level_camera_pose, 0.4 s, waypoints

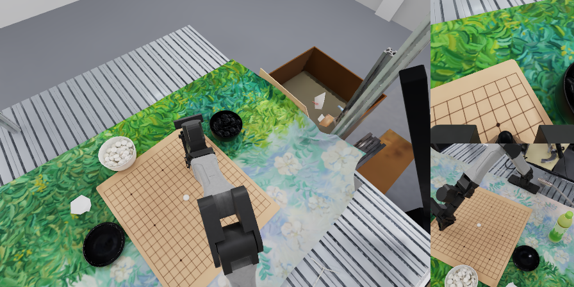R -76 770 409, -22 68 70, 95 -2 32, 17. Camera 805, 0 87 49, 100 0 0
R481693352478568570595498532017

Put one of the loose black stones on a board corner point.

R477690356474559577594499533016
